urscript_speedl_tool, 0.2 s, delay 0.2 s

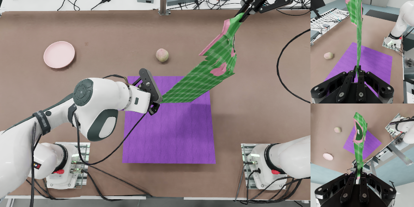R 210 374 354, -41 87 -28, 57 1 -82, 12. L 0 707 252, 56 80 23, 39 0 -92, 12. Camera 1042, -2 95 32, 100 2 0

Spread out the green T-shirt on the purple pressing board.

speedl(in_tool([0.000, 0.000, 0.000, 0.00, 0.00, 0.00]), a=5) # right
rq_move(254) # right
speedl(in_tool([-0.001, 0.000, 0.002, 0.00, 0.00, 0.00]), a=5) # left
rq_move(255) # left
